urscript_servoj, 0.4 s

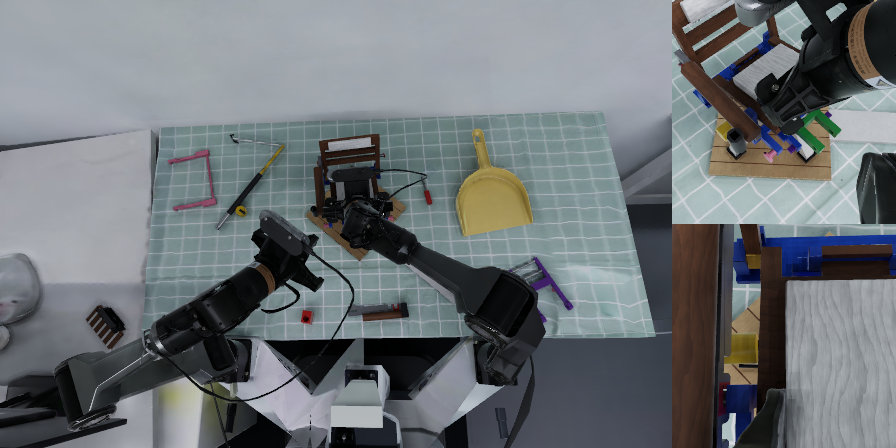R joints 54 104 -85 -29 56 62, 328 3 175, 49 6 -87, 10 -99 -1, 84. L joints -61 57 -62 22 53 -29, 197 83 331, 60 -48 -65, -63 -78 0, 0. Camera 0 -11 1062, 30 6 -95, 1 -100 -6
servoj([0.9428, 1.8114, -1.4825, -0.5022, 0.9724, 1.0771]) # right
rq_move(41) # right
servoj([-1.0643, 1.0010, -1.0743, 0.3799, 0.9260, -0.5085]) # left
rq_move(255) # left

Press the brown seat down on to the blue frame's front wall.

servoj([0.9385, 1.8273, -1.4885, -0.5132, 0.9636, 1.0799]) # right
rq_move(147) # right
